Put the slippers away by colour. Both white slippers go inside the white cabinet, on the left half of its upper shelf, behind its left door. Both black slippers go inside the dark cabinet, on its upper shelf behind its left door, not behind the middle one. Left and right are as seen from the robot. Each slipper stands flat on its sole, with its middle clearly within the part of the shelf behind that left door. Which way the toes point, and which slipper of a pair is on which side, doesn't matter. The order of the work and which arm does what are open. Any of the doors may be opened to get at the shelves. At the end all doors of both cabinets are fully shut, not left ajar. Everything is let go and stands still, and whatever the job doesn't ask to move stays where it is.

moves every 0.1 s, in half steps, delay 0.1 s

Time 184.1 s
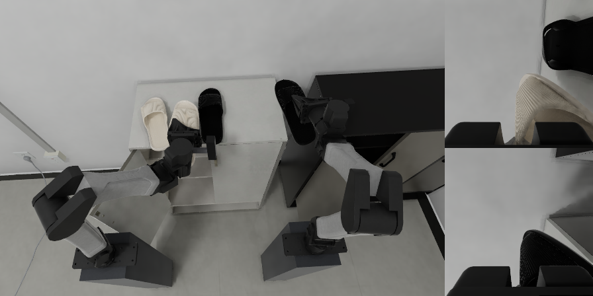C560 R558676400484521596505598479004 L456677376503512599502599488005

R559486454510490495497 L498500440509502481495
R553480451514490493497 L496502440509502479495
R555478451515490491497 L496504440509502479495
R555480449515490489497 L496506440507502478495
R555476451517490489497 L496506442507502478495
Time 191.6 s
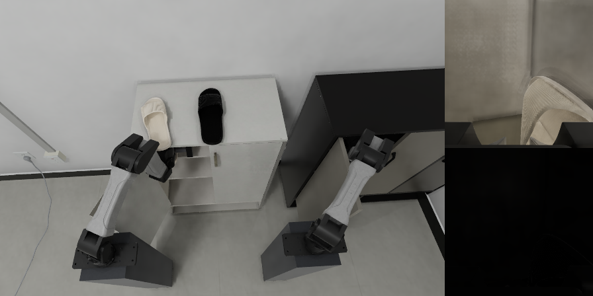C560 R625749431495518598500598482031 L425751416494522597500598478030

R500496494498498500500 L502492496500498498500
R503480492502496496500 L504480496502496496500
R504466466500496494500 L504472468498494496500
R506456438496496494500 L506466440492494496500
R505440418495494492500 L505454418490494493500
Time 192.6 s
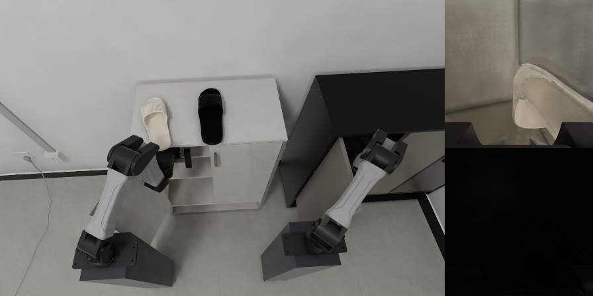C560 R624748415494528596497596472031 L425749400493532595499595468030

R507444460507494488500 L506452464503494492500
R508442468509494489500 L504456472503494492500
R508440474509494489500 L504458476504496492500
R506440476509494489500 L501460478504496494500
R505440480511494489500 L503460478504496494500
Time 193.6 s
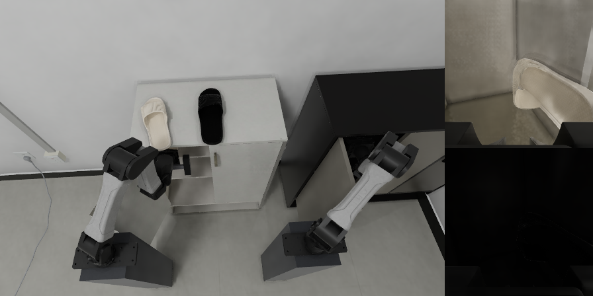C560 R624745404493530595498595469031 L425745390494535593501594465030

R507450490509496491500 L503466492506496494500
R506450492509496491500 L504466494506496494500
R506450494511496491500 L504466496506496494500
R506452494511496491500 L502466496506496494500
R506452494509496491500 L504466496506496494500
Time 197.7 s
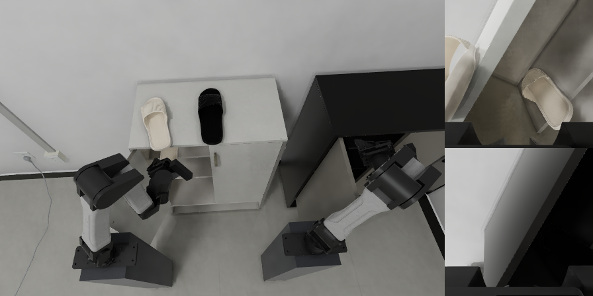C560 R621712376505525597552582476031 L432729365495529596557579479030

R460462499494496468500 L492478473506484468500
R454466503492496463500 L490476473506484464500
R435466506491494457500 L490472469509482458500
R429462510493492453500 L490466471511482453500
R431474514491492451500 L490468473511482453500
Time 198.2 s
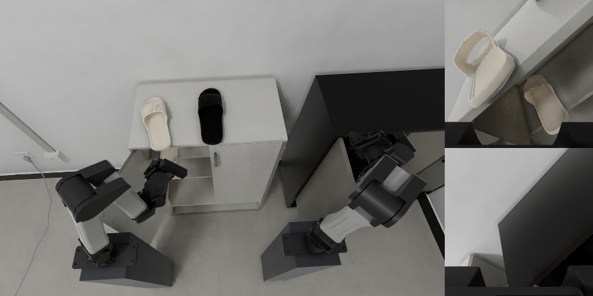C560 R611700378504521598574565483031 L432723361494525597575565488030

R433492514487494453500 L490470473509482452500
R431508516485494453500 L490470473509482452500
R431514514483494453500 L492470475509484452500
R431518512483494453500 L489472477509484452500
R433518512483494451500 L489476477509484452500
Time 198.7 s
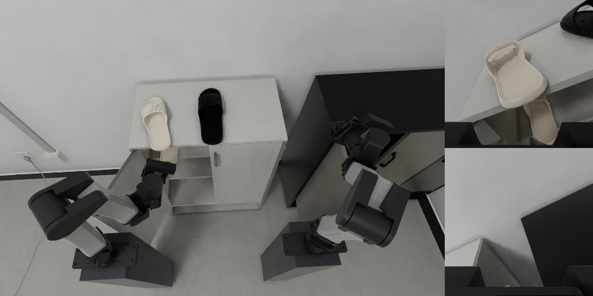C560 R595694385499519598591541493031 L433715358492519598591541499030

R435516510483494449500 L491476479509486452500
R437512510485496449500 L491476479509486452500
R439504510487496447500 L491474481509488452500
R441494512491496445500 L491472483509488452500
R443482512493494445500 L491474487509488452500
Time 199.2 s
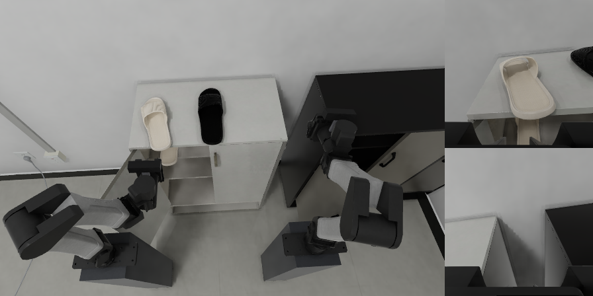C560 R575697389493527596599509505031 L433706356490512599599508509030

R443476514496494444500 L491476489509488454500
R443476510496494444500 L489480491509488454500
R441482506496496444500 L488480493507488454500
R442490502494496443500 L486478495507488452500
R442496498492496443500 L486478499507488450500
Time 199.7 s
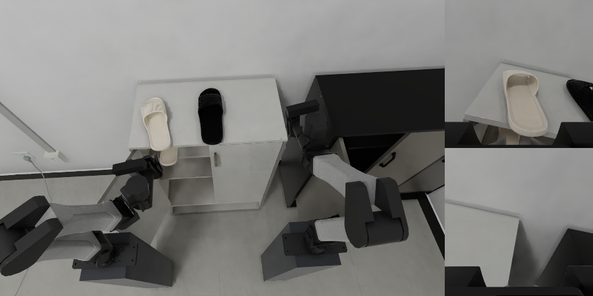C560 R557693392489528596596477517031 L434699356488507599596477513030

R442498496492496443500 L486478503507488450500
R442496494494496443500 L488478507507488450500
R442492492496496444500 L493478512505490450500
R442492490496496444500 L497476516507490448500
R441488486498496442500 L501472520507492446500
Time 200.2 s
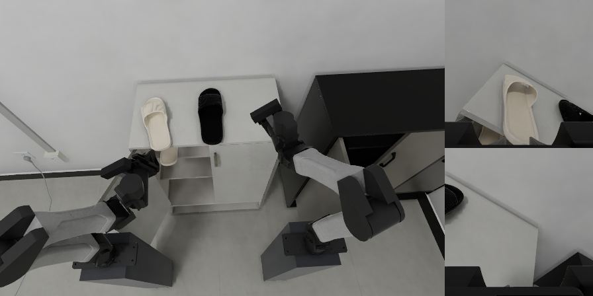C560 R539691391488530594582450527031 L433695356484507599584449517030

R441488484498496442500 L505468522508494442500
R441486482500496442500 L506466524508496442500
R441486482500496442500 L510466525508498440500
R441486480502496442500 L514468525506498440500
R441484478502496442500 L514470525506500442500
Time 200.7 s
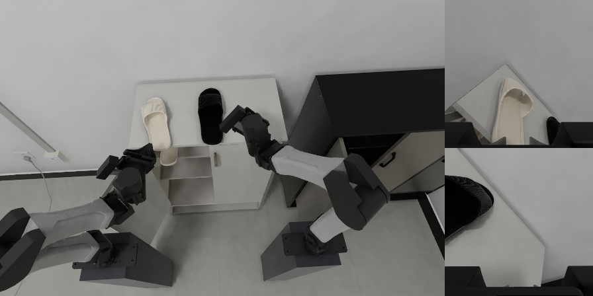C560 R522689389488531594560427532031 L433691360481509598563425519030

R439484476502494442500 L512472527504500442500
R440482474504496442500 L510474527504500442500
R438482474504496442500 L512478529502498442500
R438484474506496440500 L512480529502498442500
R437484478506496440500 L512484535500498442500
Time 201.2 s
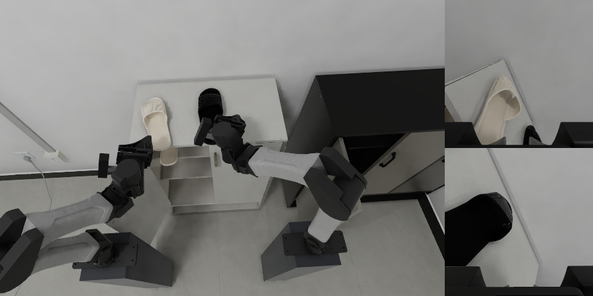C560 R505686385488530595534412532031 L434686365481512597535408518030

R437486480506496440500 L507492541496498444500
R463488488503498454500 L508498531495500460500
R474496504501500460500 L505506540492502467500
R485502521500502466500 L505514546492502473500
R478506529500502468500 L501516554489502477500
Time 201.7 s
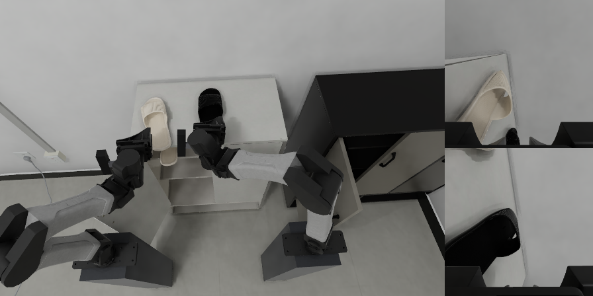C560 R492685383490529595509405530031 L434685371482518597508402519030

R482508525498500472500 L503514548491502479500
R493502518497502478500 L506506532495504484500
R503500520497504484500 L508504525497504488500
R507500522497504488500 L507506520497504492500
R509506523497504488500 L503506522496502494500
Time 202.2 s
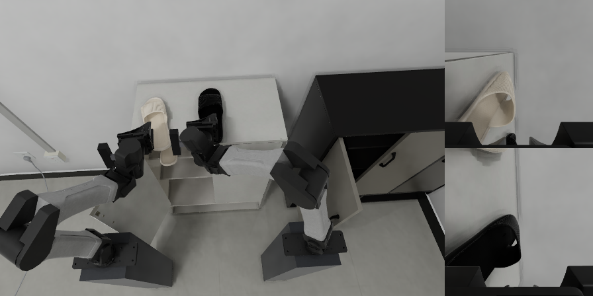C560 R488686387491529595500404529031 L434687378483523596500403523030

R507510520495502488500 L500506524496502496500
R503510520495500490500 L501506522496502496500
R499508520495500492500 L501506522
R497506518495500492500 L503504518
R497506514494498494500 L503504518
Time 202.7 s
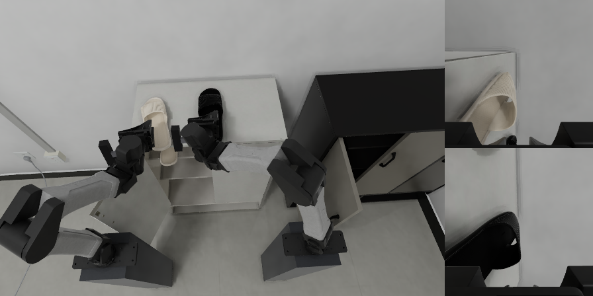C560 R489687390494530595499404530031 L433688381483525595499403525030

R497506508495498492500 L503500514
R498506506495498492500 L501498512
R498506504495498492500 L501496510
R498506504495498492500 L501496510
R498506504495498492500 L501496510
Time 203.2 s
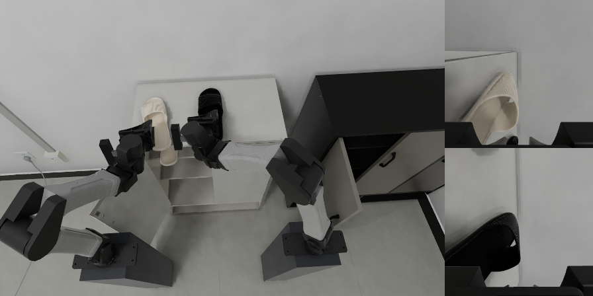C560 R489688391493530595499405530031 L433689382484525595499403526030

R500506504494500494500 L501496510
R502506502496500496500 L501498508
R502504500 L502500504
hold
hold
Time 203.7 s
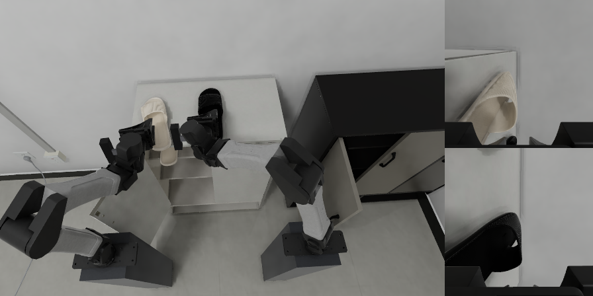C560 R489688392494532594496405532031 L434689383484526595498403526030

hold
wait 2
R497504510 L499502510498500500500
R497508520 L499506520
R493516548498500500500 L495516544494500500500
R492520570 L492524560492502499500
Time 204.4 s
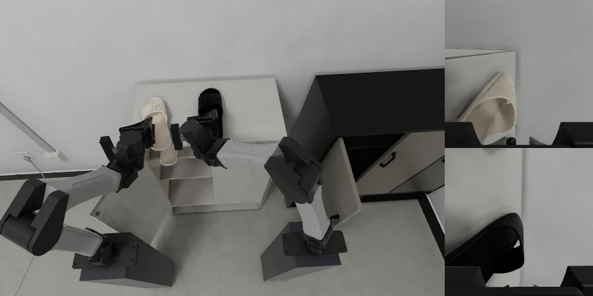C560 R488690393494533594495406533031 L433689385484526595497403526030

R492514570 L494524558492502499500
R493510552 L497516542494504500500
R490504533 L504512524496504500500
R487498517 L505510510
R490494507 L504510502
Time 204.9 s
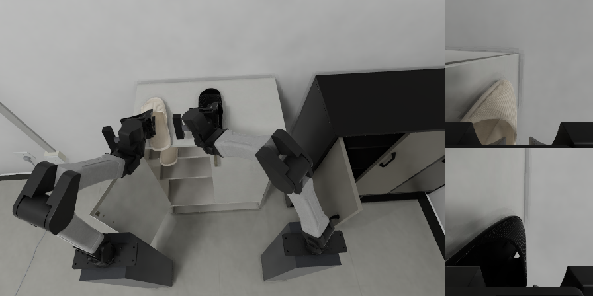C560 R489694405496535594495406534031 L432692395484529594496404529030

R490494501 L502508498
R492494499 L500506498
R492494499 L500506498
R492494499 L500506498
R493496512 L497510510
R494498524 L497512520
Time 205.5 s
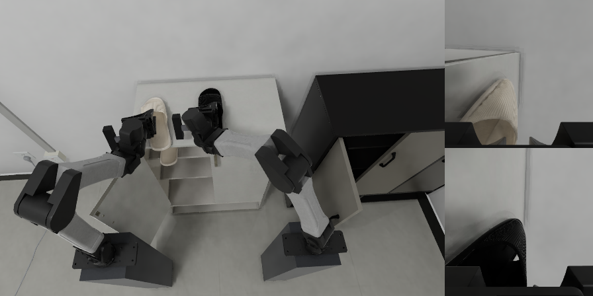C560 R488694405495535594495406535031 L432692396485529594496404529030

R494502538 L494514534496500502500
R497506548 L493514542
R501506540 L496508532
R502504526 L499508518
R501500512500500502470 L502508504496504504470
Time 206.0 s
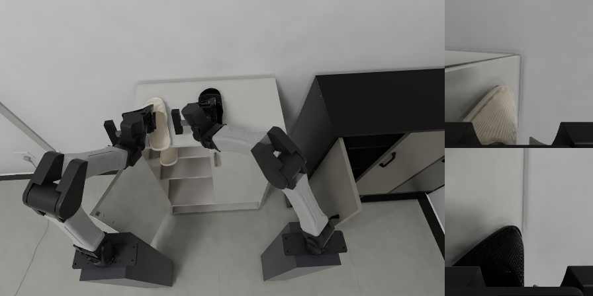C560 R487695411495534594495406534031 L431694403484531594495405530030

R498496504500498502470 L502506502498502504470
R498496502500498502484 L500504502498502504484
L498504500
R498504500 L498504500
R498504500 L498506498
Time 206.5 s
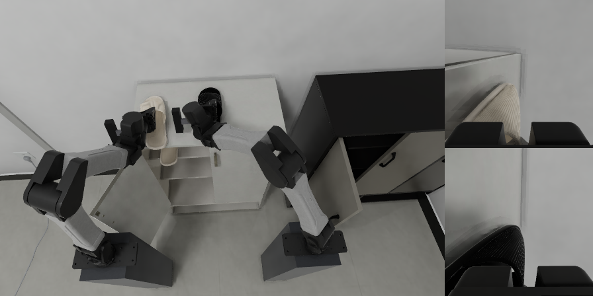C560 R487694413495534594494406534002 L431694403485531594495405531003

L498504500
L498504500
L498504498
R500504500 L498506498
R500490500502500502498 L498498498
R500478500 L498494498502500500497
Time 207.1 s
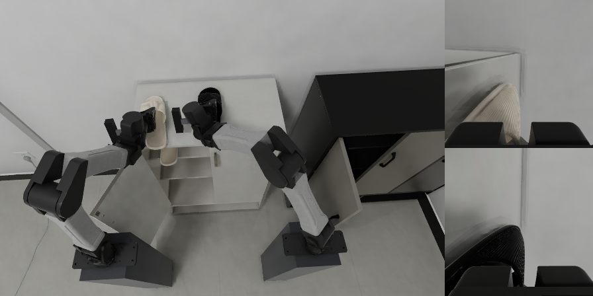C560 R487694413495534594494406534002 L431694403486531594496405531003

R501450488508500503498 L498480496504500500497
R502422476512500503498 L498466494508498501497
R502414474514500503498 L498460494508498501497
R522394467514502503498 L501438484514500503497
R539376460512504503498 L504414472518500503497
R567380460508508503498 L511402461524500502497
R586392465504510502498 L517400453526500498497
R600416470500510502498 L524416445526500496497
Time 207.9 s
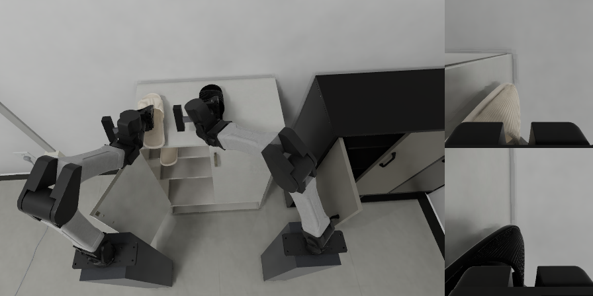C560 R490684408492533594496406533002 L431688401486528595500404528003

R610442475494512500498 L528440442522502495497
R616460479490514499498 L528452442522500493497
R614466479488514499498 L528448442525500492497
R608468475488512501498 L532442444529500488497
R606466471490510503498 L532436444531502486497
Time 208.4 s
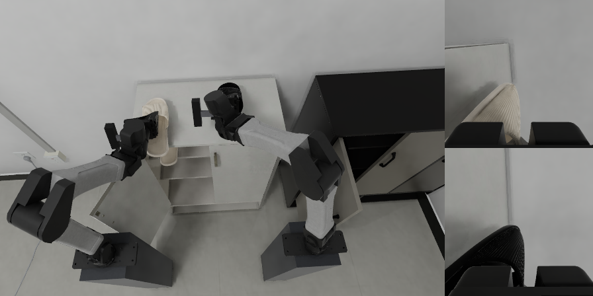C560 R508679406497540592497408540002 L438687391489526596505404526003

R606466469490510503498 L530434446531502484497
R606468469492510503498 L528438446531502484497
R604470469492510501498 L528440444531502484497
R602474466490510501498 L526442444529502482497
R600476464490510501498 L526444444527502482497
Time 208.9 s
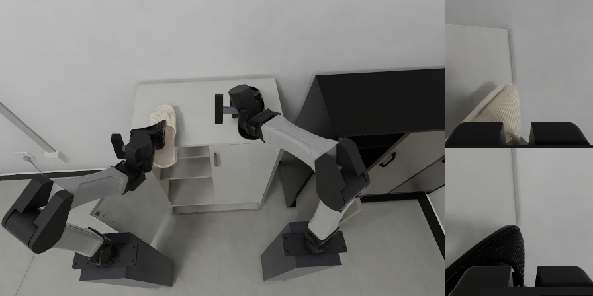C560 R527677403500549587502413549002 L446687381495521598506403521003

R601476462490510501498 L524442443527502480497
R601478460492510499498 L524444443527502480497
R601480458492510499498 L522448441525502480497
R599482456492510499498 L520450443525504478497
R597482456492508499498 L518450443525504478497
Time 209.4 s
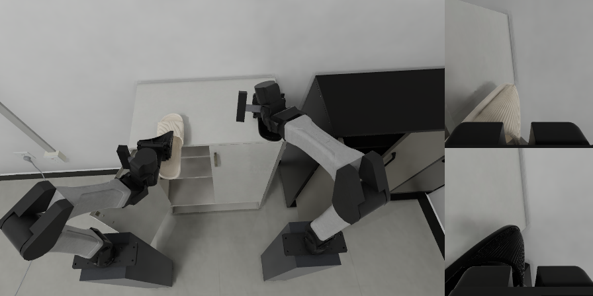C560 R545676398504557582507418556002 L453689371501518598507402518003

R595482456492508497498 L518450443523504477497
R595482454492508497498 L518452441524504475497
R591484454492506496498 L518450441522504475497
R591486450492504494498 L514454441520504475497
R590488448492504494498 L512456443518504475497
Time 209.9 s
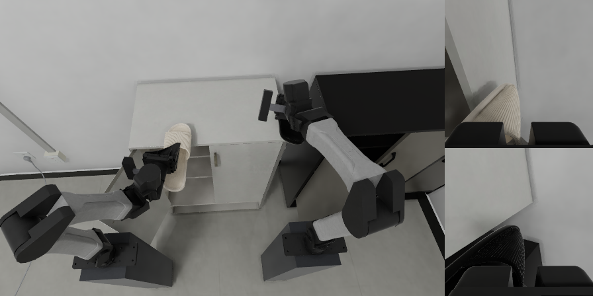C560 R563676392507563578515422561002 L460691361508515599508401514003

R588488447492504494498 L510458442518504473497
R586488447493504492498 L510466444516506473497
R586488445493504492498 L510470444514506471497
R584490443493504492498 L509474446512506471497
R582492441493504492498 L507484450508504472497
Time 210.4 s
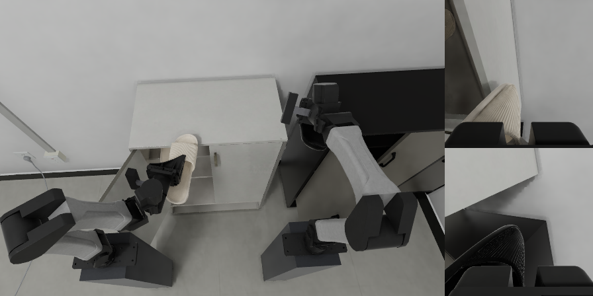C560 R580676384511567573521427565002 L465693350516513598508401512003

R580492441495502492498 L505494454504504474497
R578494441495502492498 L503506458502502476497
R576496439495502492498 L500516468497500478497
R570496442495502492498 L497520478495498478497
R562498446495500492498 L495516486495496478497
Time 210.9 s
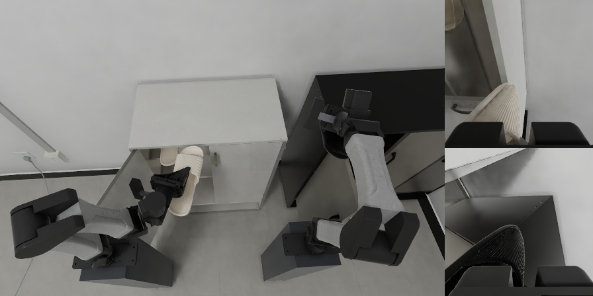C560 R596676376514570570526429566002 L468699343522515596508401514003

R545496457495498492498 L493502490498496476497
R536498462497498492498 L495494492500496476497
R530498466497496490498 L494486494502494476497
R528496468499498490498 L494486496503494478497
R526496470499498490498 L494484496503494478497
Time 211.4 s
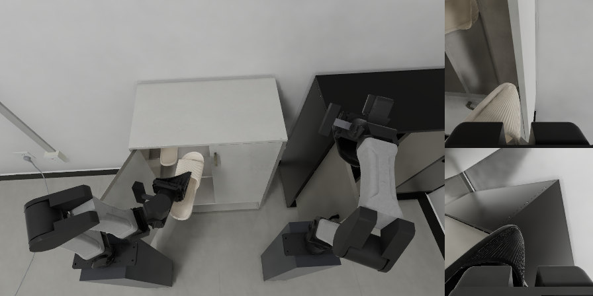C560 R607678369515573567530432567002 L468707342521521595509402520003

R522494475499498490498 L494478498505496478497
R519494477499498490498 L496474498506496476497
R517492477499498490498 L496472498506496476497
R517494477499500488498 L496474496503496478497
R515494479499500488498 L496472496505496478497
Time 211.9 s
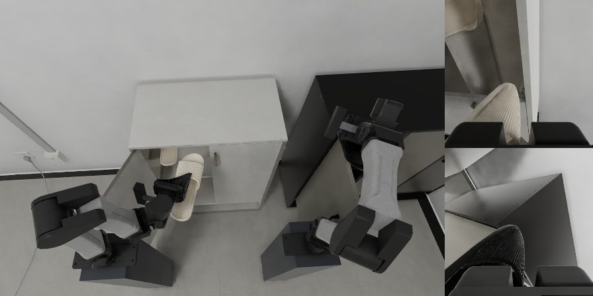C560 R610678366515574566530433568002 L468709342520523595510403521003

R513492481501500488498 L496474498505496478497
R513490481501500490498 L496476498505496480497
R511490483501498490498 L496474498505496478497
R509488485501498488498 L498470498505496478497
R505488486501498488498 L498468498506496476497
